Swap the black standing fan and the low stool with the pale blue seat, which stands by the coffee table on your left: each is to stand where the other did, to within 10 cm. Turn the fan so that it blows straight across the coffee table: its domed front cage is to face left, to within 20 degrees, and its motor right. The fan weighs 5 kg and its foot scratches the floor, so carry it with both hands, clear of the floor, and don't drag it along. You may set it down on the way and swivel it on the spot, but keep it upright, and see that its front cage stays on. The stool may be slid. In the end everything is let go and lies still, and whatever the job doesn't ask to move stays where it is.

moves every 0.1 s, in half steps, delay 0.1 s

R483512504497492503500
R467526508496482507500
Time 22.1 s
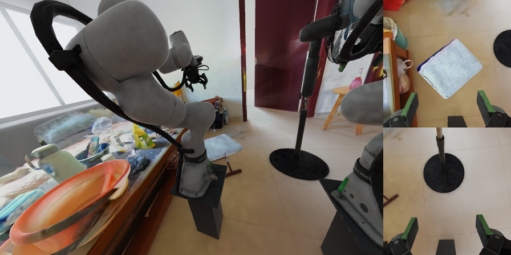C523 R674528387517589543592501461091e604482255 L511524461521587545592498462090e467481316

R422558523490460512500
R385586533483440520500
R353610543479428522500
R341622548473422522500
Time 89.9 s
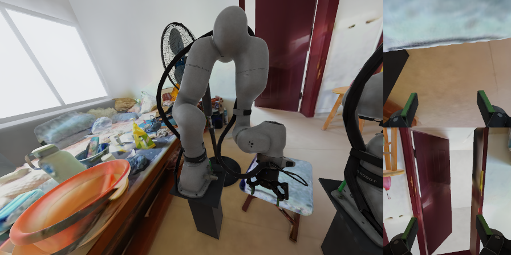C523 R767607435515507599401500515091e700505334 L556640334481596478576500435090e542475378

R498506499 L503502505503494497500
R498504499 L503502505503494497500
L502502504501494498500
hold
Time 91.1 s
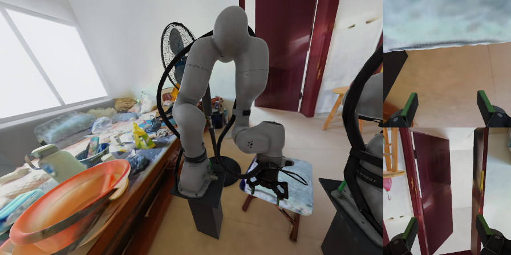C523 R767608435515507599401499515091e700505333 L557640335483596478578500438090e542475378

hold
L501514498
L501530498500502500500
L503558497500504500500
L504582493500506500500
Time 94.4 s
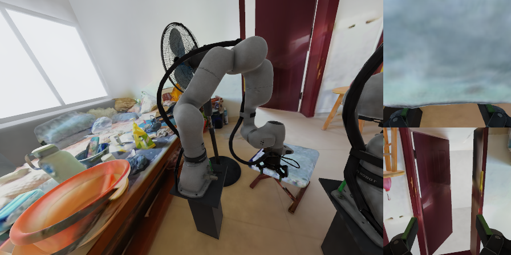C523 R767608435515507599401499515091e700505333 L591659379494600493569499428090e555492387

L586500602511514493500
L587504601511514493500
L589506602509514492500
L589508602509514492500
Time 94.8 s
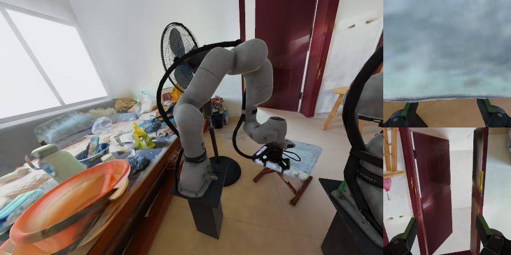C523 R767608435515507599401499515091e700505333 L602658391499600498566499425090e556493388

L590510604509514492500e515538526
L589510605509514492500e516542527
L592512602509514492500
L594514599509512492500
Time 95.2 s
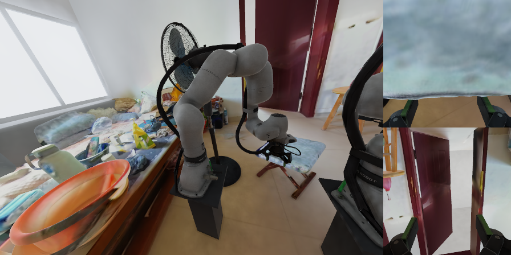C523 R767608435515507599401499515091e700505333 L614657403505600503563499422090e557496390

L596516597509512492500
L596518597509512492500
L596518597508512494500
L596520597508512494500
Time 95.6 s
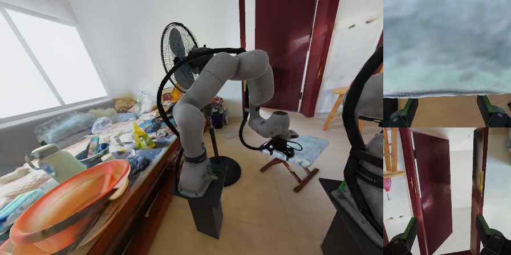C523 R767608435515507599401499515091e700505333 L626657414511599507559499420090e559500393

L500500500500500500500
L500500500500500500500
L491500495
L493500499
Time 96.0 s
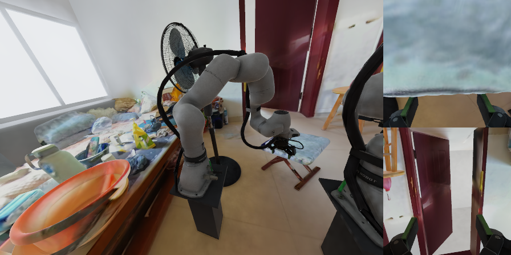C523 R767608435515507599401499515091e700505333 L630657417514599508559498419090e559502393

L492500501
L490500502
L492500503
L492502506
L495504509
L497506513500502503500
L500508518
L505510525
L507514532502504504500
L510518538502506504500
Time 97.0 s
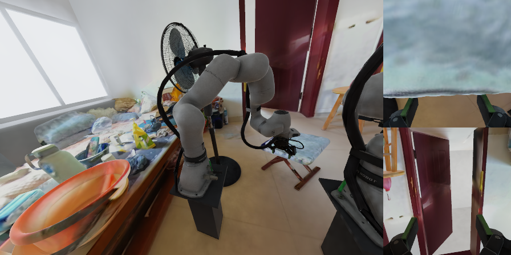C523 R767608435515507599401499515091e700505333 L631656417514599508559498419090e560502393

L514522546502508504500
L524522552502508504500
L531520556502508504500
L538518557503508503500
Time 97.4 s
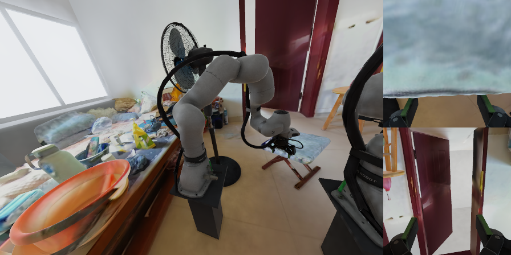C523 R767608435515507599401499515091e700505333 L632657419514599509558499418090e560504394

L544516556503508503500
L548516557502508501500
L553516558500508503500
L557516559500508503500
